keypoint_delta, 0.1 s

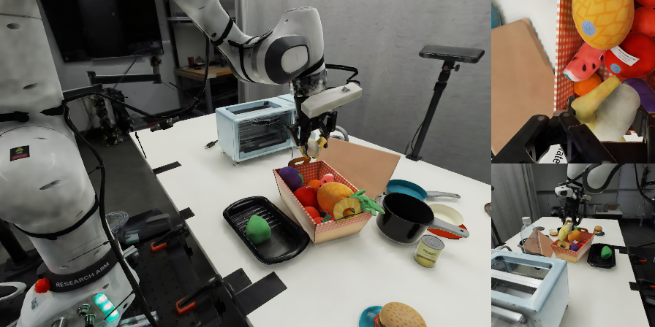R 184 310 624, 21 98 6, -92 22 -32, 56. Camera 503, -2 49 87, 100 4 0

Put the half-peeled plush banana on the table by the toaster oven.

R465499519453511494525492519
